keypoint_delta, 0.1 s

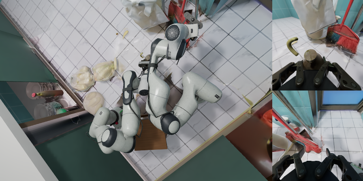R 90 985 357, 30 90 32, 72 0 -70, 85. L -194 1110 222, 2 62 78, 100 0 -2, 65. Camera 1289, -27 96 -4, 96 27 0

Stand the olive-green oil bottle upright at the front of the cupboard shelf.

R500500500497500503503500497 L499484499460500501540499500
